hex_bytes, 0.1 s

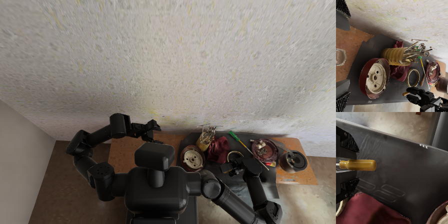R 442 1344 293, -5 100 0, -25 -1 97, 20. L -33 1091 453, 70 71 12, 18 0 -98, 82. Camera 1398, 0 86 51, 100 0 0

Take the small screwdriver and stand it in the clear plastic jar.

8908227A87D487C83AFFF800800800800800800000
